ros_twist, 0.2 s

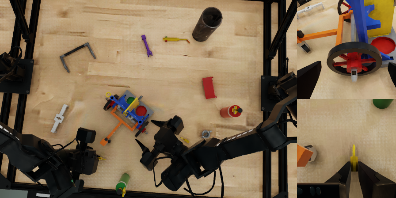R 270 -149 27, 7 49 -87, 99 -14 0, 8. L 171 15 44, -40 -77 -49, -78 57 -25, 79. Camera 148 21 756, -12 -1 -99, -7 100 0

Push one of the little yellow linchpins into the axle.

right_twist: {linear: {x: -0.036, y: -0.041, z: 0.054}, angular: {x: -0.42, y: -0.32, z: 0.14}}
right_gripper: {position: 0.000}
left_twist: {linear: {x: 0.050, y: 0.123, z: 0.032}, angular: {x: 0.08, y: 0.10, z: 0.05}}
left_gripper: {position: 0.038}
